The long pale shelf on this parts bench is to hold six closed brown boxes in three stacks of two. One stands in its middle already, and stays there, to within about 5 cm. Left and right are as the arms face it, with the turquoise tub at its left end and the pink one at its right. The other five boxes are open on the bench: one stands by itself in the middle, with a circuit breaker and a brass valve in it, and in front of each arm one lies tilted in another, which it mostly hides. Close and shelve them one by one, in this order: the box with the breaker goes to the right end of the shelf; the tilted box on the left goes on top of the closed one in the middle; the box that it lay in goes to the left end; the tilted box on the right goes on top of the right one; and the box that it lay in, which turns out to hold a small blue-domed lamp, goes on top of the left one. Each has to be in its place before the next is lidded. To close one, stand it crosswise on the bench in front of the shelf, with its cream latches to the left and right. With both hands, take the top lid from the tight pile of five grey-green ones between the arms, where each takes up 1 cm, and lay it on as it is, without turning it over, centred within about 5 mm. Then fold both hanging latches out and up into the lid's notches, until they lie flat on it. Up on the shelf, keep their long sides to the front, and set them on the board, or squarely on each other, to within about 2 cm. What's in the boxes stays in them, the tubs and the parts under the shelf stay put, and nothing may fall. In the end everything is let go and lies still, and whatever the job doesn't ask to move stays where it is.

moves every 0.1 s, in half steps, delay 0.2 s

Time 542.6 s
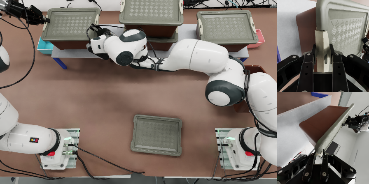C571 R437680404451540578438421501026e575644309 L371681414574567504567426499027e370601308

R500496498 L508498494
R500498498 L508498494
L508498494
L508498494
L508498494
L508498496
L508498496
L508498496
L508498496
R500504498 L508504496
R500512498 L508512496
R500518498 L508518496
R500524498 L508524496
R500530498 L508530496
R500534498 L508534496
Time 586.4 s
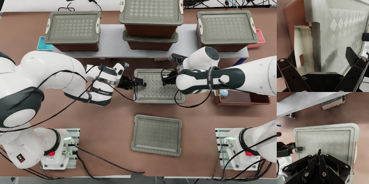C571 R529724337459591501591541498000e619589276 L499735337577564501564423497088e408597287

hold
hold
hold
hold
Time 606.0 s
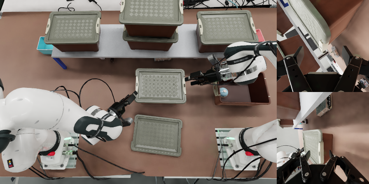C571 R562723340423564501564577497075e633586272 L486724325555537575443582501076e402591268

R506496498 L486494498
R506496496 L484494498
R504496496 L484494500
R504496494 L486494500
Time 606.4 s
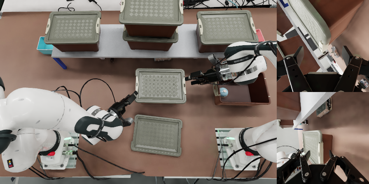C571 R563724341424564502564576498075e634586272 L486724325555537575443582501076e403591268

R502494494 L490492502
R500494496 L494490502
R500496498 L498490500
L498490500
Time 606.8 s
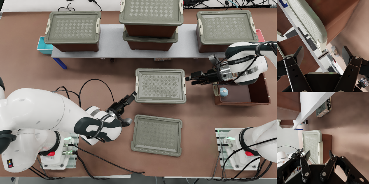C571 R563723340423564503564577498075e634586271 L485724325555537575443582502076e403591268

L500494498
hold
hold
hold
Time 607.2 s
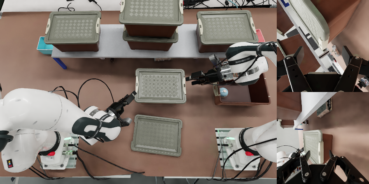C571 R563723340423564503564577498075e634586270 L485723325556536575443582502076e401590267

L500504500
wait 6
R492510500 L508510510
R486520502 L516516520
R478526502 L521524528
R472532501 L527530537
R470532505 L529532537
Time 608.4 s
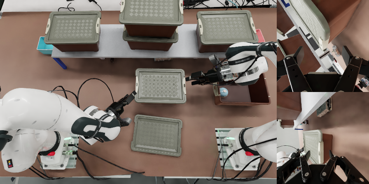C571 R563723340423564503564577497075e634586271 L485723325556536574443582503076e401590268

R470528509 L529532537
R470526511 L529528535
R468522511 L529526533
R474518510504498498488 L524522526498498500488
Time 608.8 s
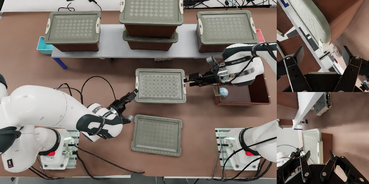C571 R561726339423564503564577496075e632587274 L487724329556536575443582503076e405592269

R480514508504498498488 L518520520498498500488
R486512508504498498488 L512518514498500500488
R488510508 L510516510
R488510508 L508514510
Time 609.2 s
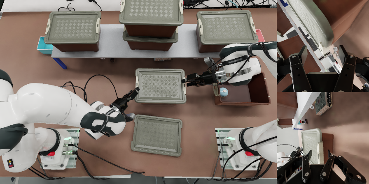C571 R559727339423564502564577496064e630587276 L489725332556536575443582503065e407593271

R488510508 L508514508
R490510506 L508510506
R494510504 L506508502
R498506504 L504504498
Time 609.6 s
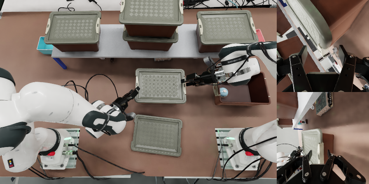C571 R558727340423564503564577497063e629587276 L490727333556536575443582503064e409593271

R502502504 L502500496
R504498504 L500496494
R504496502500500500486 L500494496500500500486
R502496500500500500486 L498494498500500500486
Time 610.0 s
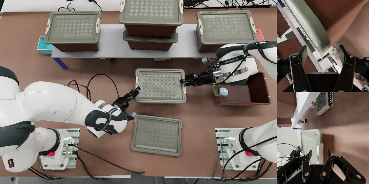C571 R557729340424565503564576498063e628588278 L491728333556537574443582502064e410594272

R500496498500500500486 L496494500500498500487
R500496496 L496494500
R500496496 L498494500
R502496498 L498494500
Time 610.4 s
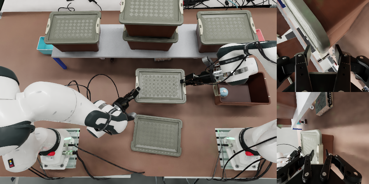C571 R557729341424565503564576498049e628588278 L491728333556537574443582502050e410594272

R502496498 L498494500
R502496498 L496494500
R502496498 L496494500
R502496498 L496496500
R500496498 L496496500
R500496498500500500460 L496498500502500500460
R500496496500500500460 L496500498502500500460
